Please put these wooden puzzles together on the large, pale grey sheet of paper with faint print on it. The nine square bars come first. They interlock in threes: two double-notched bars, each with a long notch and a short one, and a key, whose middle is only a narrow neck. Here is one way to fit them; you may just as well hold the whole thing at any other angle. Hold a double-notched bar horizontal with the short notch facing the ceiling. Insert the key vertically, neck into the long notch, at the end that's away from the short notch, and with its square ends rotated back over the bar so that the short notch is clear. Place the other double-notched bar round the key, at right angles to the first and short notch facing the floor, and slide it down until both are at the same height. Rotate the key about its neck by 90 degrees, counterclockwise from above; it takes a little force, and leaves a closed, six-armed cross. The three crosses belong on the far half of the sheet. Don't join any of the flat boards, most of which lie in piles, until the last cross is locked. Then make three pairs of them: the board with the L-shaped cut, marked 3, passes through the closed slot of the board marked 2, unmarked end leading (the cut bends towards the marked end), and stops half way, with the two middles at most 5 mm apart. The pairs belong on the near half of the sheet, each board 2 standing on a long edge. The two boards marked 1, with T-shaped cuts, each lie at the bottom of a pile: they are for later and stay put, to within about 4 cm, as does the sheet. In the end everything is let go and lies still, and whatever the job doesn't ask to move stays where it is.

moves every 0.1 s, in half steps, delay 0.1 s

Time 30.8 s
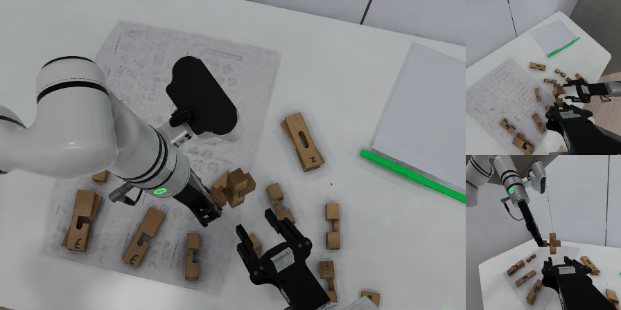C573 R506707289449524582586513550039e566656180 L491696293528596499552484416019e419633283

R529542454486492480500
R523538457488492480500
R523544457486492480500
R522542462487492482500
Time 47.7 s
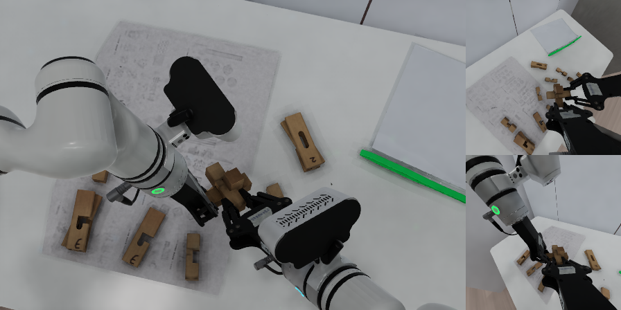C573 R498695295451565558584520550019e588633225 L490697293527596499552485416019e418633283

R507512493 L506496499
R505512493 L506496499
R505512493 L506496499
R505512493 L506496499
R505512493 L506496499
R505512493 L506498499
R505512493 L506498499
R505512493 L506498499
R505512493 L506498499
R505512493 L504498499
R505512493 L506498499
R505506495 L506498499
R506498497 L504498499
R506494499 L504498499
R504492499496500499490
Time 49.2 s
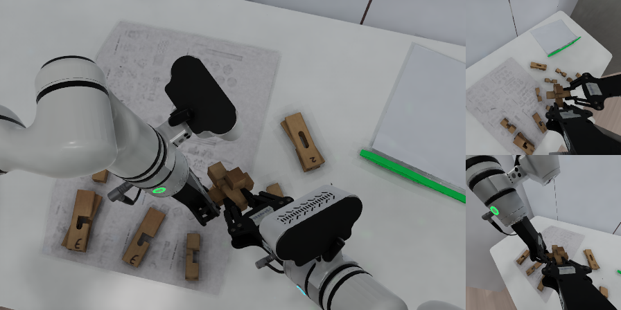C573 R499694295451566558585519549019e588632225 L490697294528596499552484416019e418633283

R502494498
hold
L496502499
L496502499
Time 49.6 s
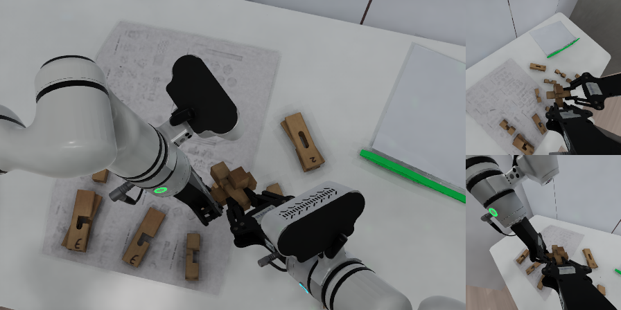C573 R500694295452567557585520549019e589630227 L491696293529596499552484416019e419633283

L496502499
L496502499
L496502501
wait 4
R501496496
R503494491
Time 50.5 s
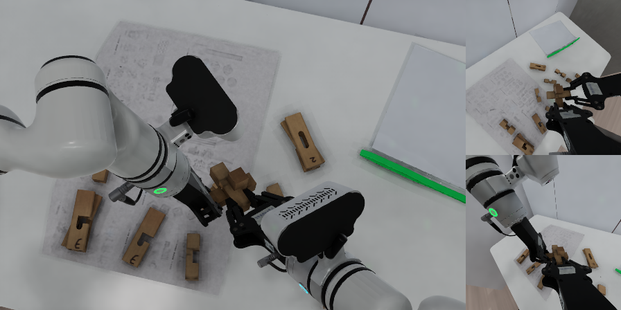C573 R500693295452567556585520549019e589630227 L491696293528596499551484416019e419633283

R503500493
R501508494 L499502504
R501510494 L499502504
R501514494
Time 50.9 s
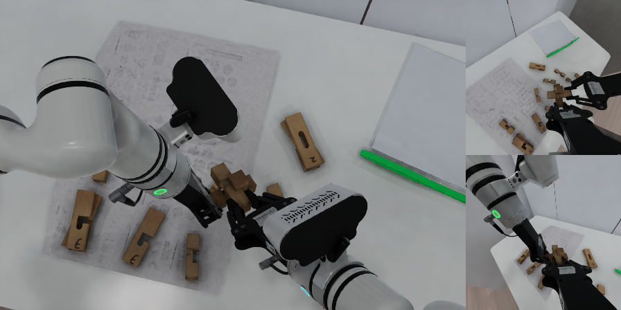C573 R500693294452566557585520549019e589630226 L491696293528596498551483416019e419633283

R500514498
R498514502
R498516498
R499518494
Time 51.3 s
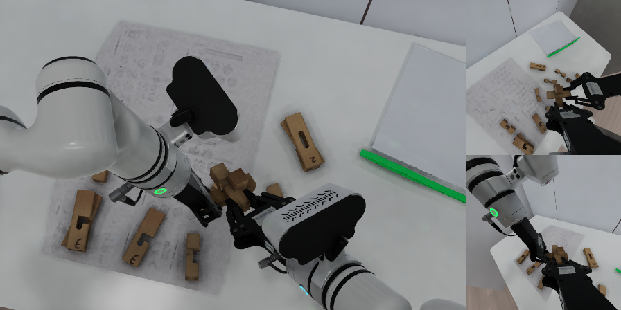C573 R499694295451566557585520549019e589631226 L491697293528596499552484416019e419633283

R498522490496500499490
R501516494
R505512495497500496490 L506496499
R505510495 L506496499
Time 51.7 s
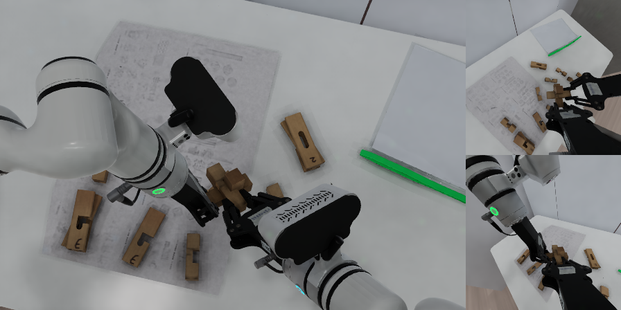C573 R498695295451566557585520549019e588632226 L490697293527596499552484416019e418633283

R505512493 L506496499
R505512493 L504496499
R505512493 L504496499
R505512493 L504498497
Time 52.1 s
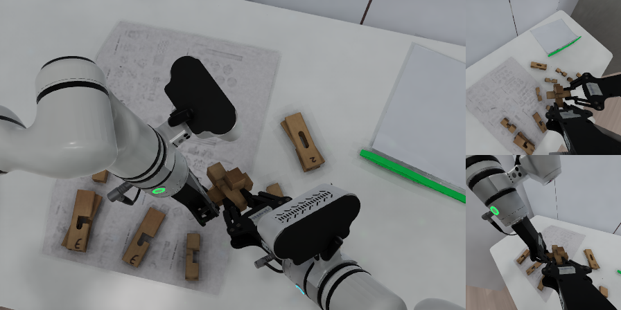C573 R499694295451566557585519550019e588632226 L490697294527596499552484416019e418633283

R505512493 L504498499
R505512493 L504498499
R505512493 L504498499
R505512493 L504498499
R505512493 L504498499
R505512493 L504498499
R505512493
R505512493
R505506495
R506500497
R504496499
R502494498496500501490
R500496498
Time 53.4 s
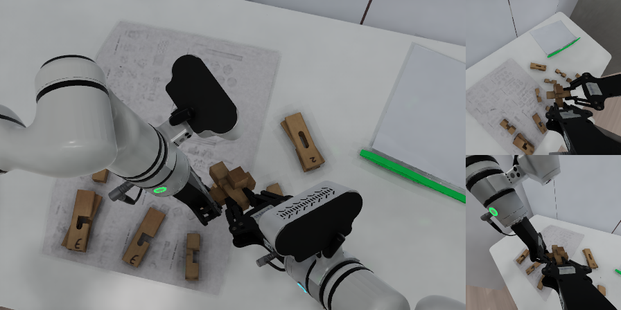C573 R499694295452567556585519549019e589630227 L491696294528596499552484416019e419633283

L496502499
L494504499
L496504499
L496504499
L496502499
L496502501
L496502501
hold
R497498496
R497496492
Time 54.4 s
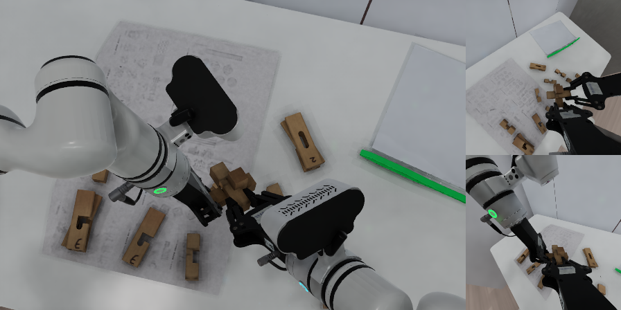C573 R499693295452568556585520549019e589629228 L491696293528596499552484416019e419633283

R497500492
R497506494
R497508494
R497510492
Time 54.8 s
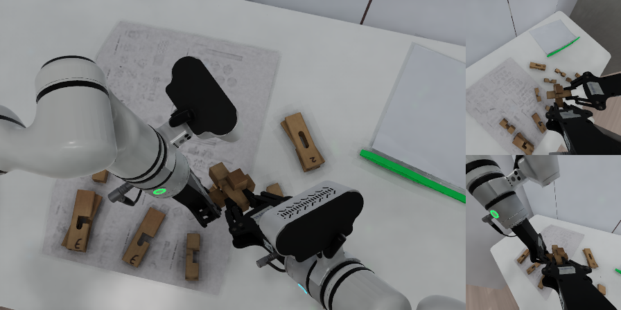C573 R499693295452567556585520549019e589630228 L491696293528596498552484416019e419633283

R501512496
R504512499
R505516495
R503520491 L504498499
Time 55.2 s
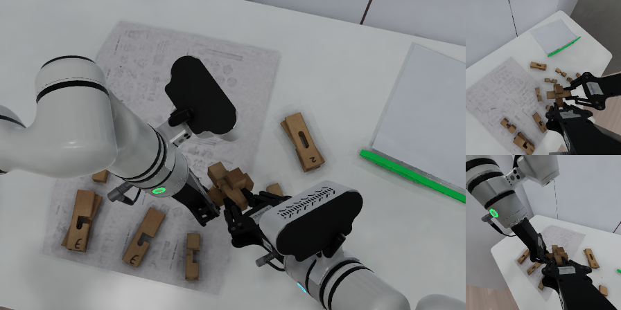C573 R499694295451567556585520549019e589630227 L490697293527596499552484416019e418633283

R502522489
R503516491 L504498497
R505512493 L506498497
R507512493 L506496499
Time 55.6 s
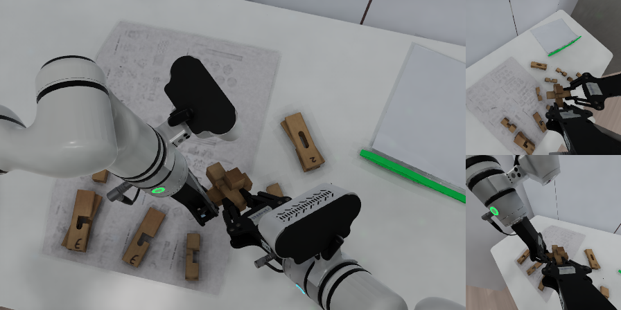C573 R498694295451566557584520550019e588631226 L490697294527596499552484416019e418633283

R507512493 L506496499
R507512493 L506496499
R507512493 L506498499
R507512493 L506498499
R507512493 L506498499
R507512493 L506498499
R507512493 L506498499
R507512493 L506498499
R505512493 L504498499
R505512493 L504498499
R505512493 L504498499
R505512493 L504498499
R505506495 L504498499
R506500497 L504498499
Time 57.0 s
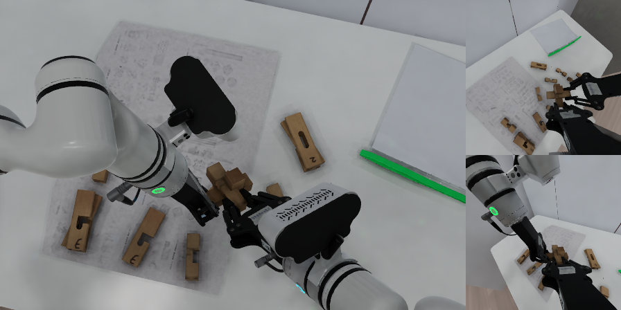C573 R498694295451566556584520550019e588631227 L490697293527596499552484416019e418633283

R506494499 L504498499
R504492499496500499490
R502494498
hold
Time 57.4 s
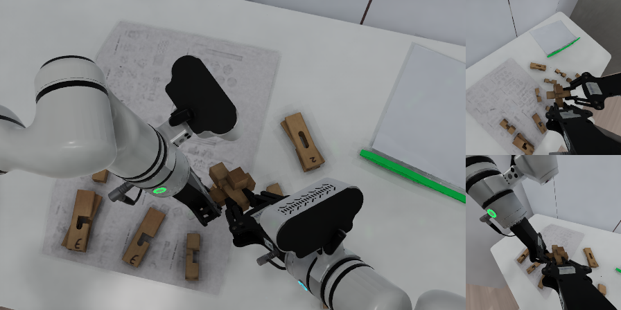C573 R499694295452568555585521549019e589629229 L491696293528596499552484416019e418633283

hold
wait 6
R500496498
R500500498
R500506498
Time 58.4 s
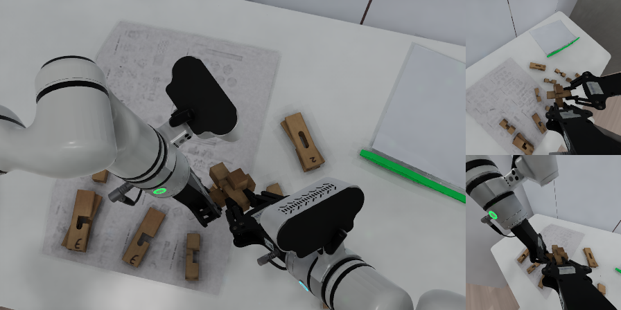C573 R499693295452568555585521549019e589628229 L491696293528596499551484416019e418633283

R499510496
R499514494
R499512496
R501512496
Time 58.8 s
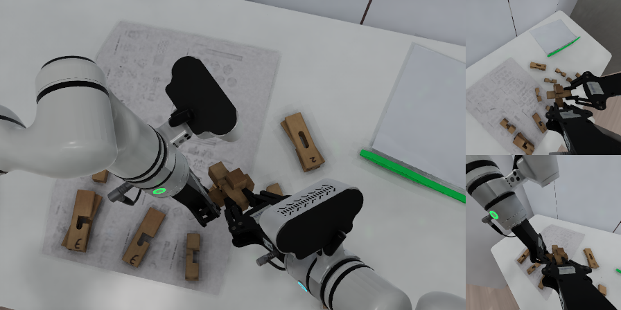C573 R499693295451568556585521549019e589629228 L490697293528596499552484416019e418633283

R501518494
R501522492
R502524489 L504498497
R503516491 L504498497
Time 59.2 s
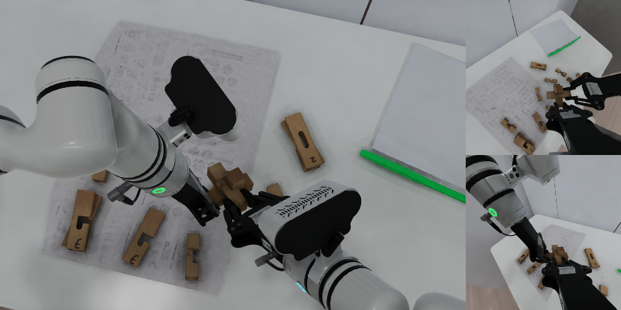C573 R499694295451567556585521549019e588630228 L490697294527596499552484416019e418633283

R505512493 L506496499
R505512493 L506496499
R505512493 L506496499
R505512493 L506496499
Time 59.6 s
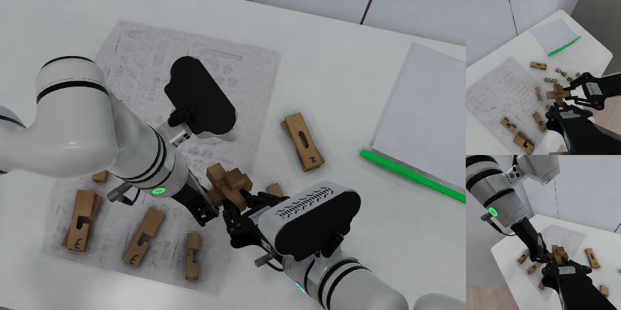C573 R498694295451567556584521549019e588630228 L490697293527596499552484416019e418633283

R505512493 L504496499
R505512493 L504496499
R505512493 L506496499
R505512493 L506496499
R505512493 L504496499
R505512493 L504496499
R505512493 L506496499
R505512493 L506498499
R505512493 L504498499
R505512493 L504496499
R505506495 L504496499
R506500499 L504498499
R506496499 L504498499
R504492501496500499490
R502494500
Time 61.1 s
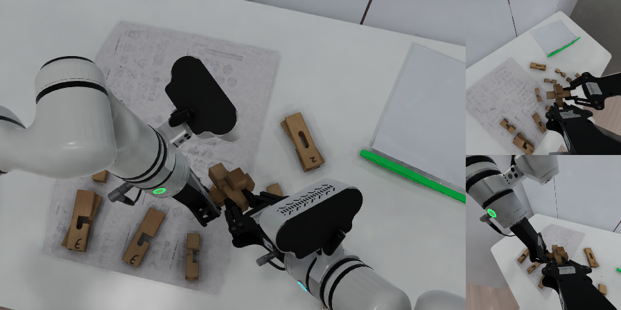C573 R499694295452568554585521549019e589629229 L491696293528596499552484416019e418633283

hold
hold
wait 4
R499498494
R500498488500500502490
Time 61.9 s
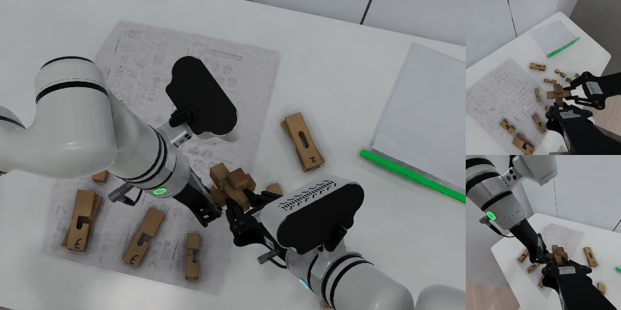C573 R499693295452569554585521549019e589627230 L491696293528596499552484416019e418633283

R500502488
R499508492 L499500504
R499510492 L499500506
R499514492 L499500504
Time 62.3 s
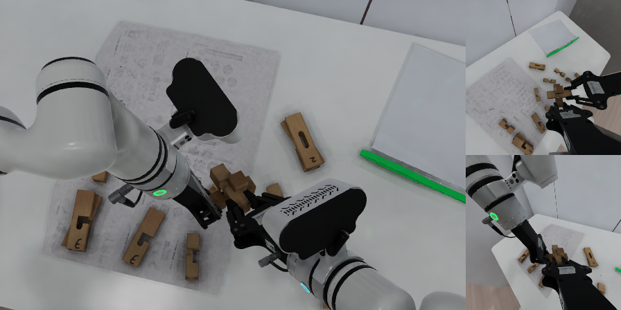C573 R500693294451568555585521549019e589627229 L491696293528596498551483416019e419633283

R499516496 L499500504
R500518500
R502516498
R503518493
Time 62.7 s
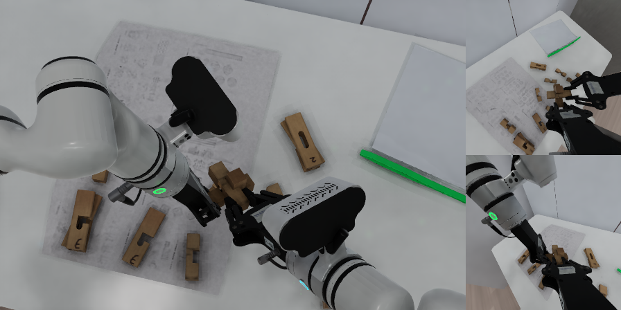C573 R499693295451567555584522549019e589628228 L490697293528596499552484416019e419633283

R502522489 L502498498
R502526487 L504498497
R502520489 L504498497
R505514491 L506498497
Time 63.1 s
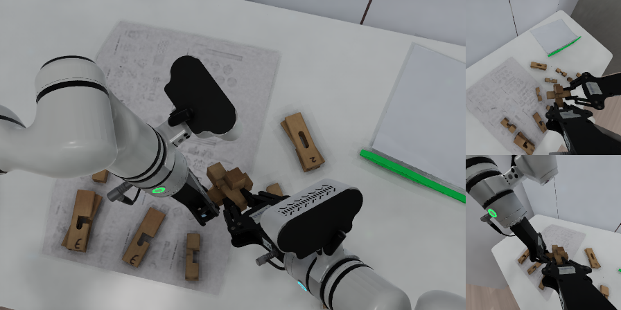C573 R498694295450567555584522549019e589629228 L490697294527596499552484416019e418633283

R505514493 L506498497
R505514493 L506498497
R505514493 L506498497
R505514491 L506496497
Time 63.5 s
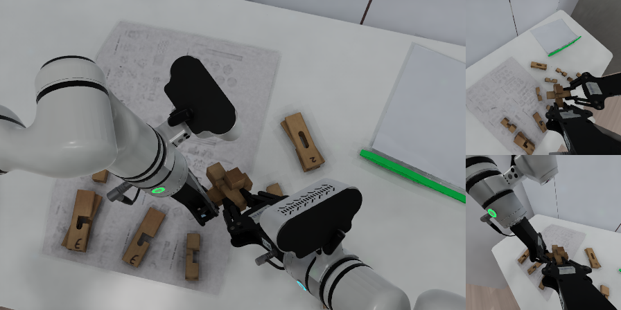C573 R498694295450567555584522549019e589629228 L490697294527596499552484416019e418633283

R505514491 L506496497
R505514491 L506498497
R507514491 L506498497
R507514491 L506498497
R505514493 L506498497
R505514493 L506498497
R505514491 L506498497
R505514491 L506498497
R505514491 L506498497
R505508493 L506498497
R505500495 L506498497
R506496497 L506498497
R504492499
R502496500
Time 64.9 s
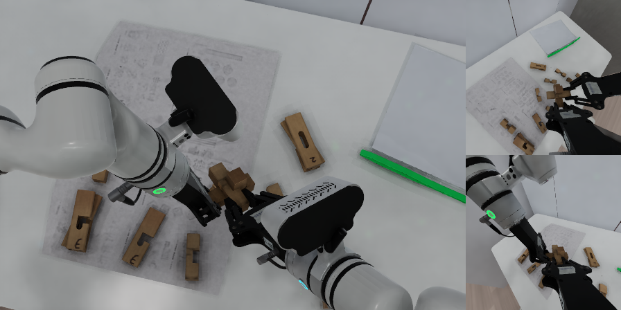C573 R499694295451568554585522549019e589628229 L491696293528596499552484416019e418633283

hold
hold
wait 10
R501498494
R503496491
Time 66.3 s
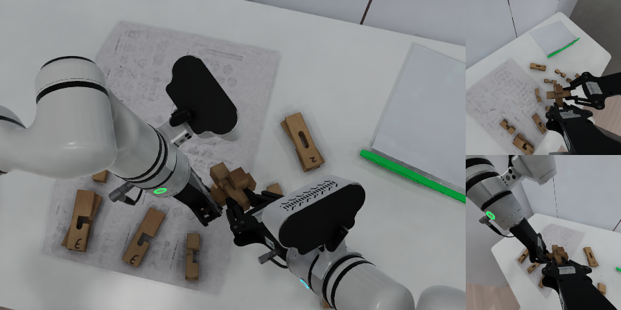C573 R500693295451569554585522549019e589627229 L491696293528596499552484416019e419633283

R501500492
R499506492 L494502503
R499510492 L494502503
R498514490 L494502503
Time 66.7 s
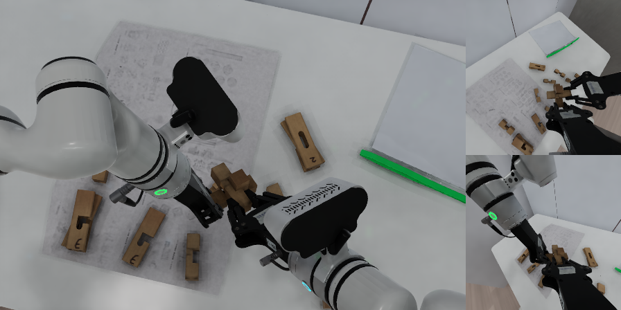C573 R500693294451568555585521549019e590627229 L491696293529596498551483416019e419633283

R497514496 L496502503
R496514501 L497500505
R497518496
R501524492496500499490
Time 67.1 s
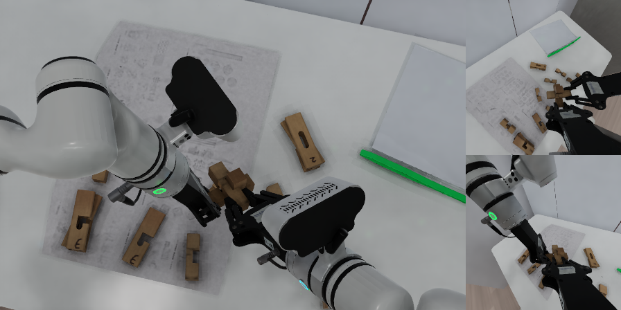C573 R499693295451568555584522549019e589628229 L490697293527596499552484416019e419633283

R502526487 L504498497
R503518491 L506498497
R505514493 L506498497
R505512493 L506496499
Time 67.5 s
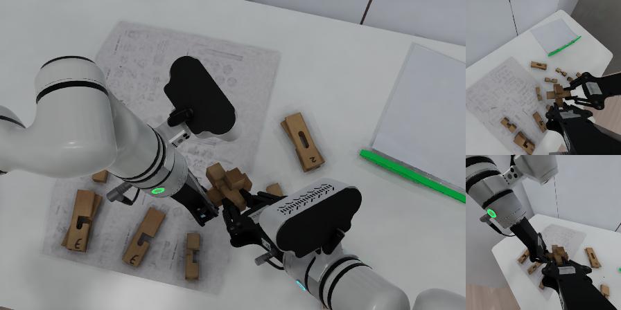C573 R498695295450567555584522549019e589629229 L490697293527596499552484416019e418633283

R505512493 L508496499
R505512493 L508496499
R505512493 L506496499
R505512493 L506496499
R505512493 L508496499
R505512493 L508496499
R505512493 L506496499
R505512493 L506496499
R505512493 L506496499
R505512493 L506496499
R505512493 L506496499
R505512493 L508496499
R507506495 L508496499
R508500497 L506496499
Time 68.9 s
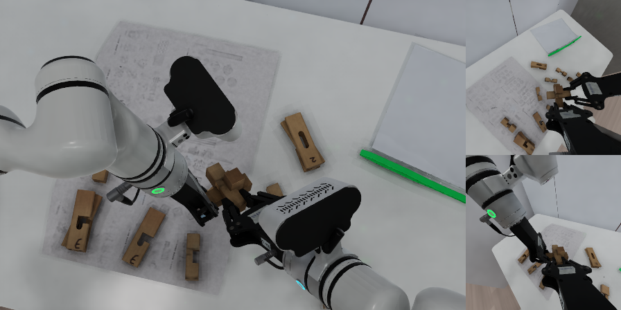C573 R498695295450568554584522549019e589628229 L490697293527596499552484416019e418633283

R508496499 L506496499
R506492499
R502496500
hold
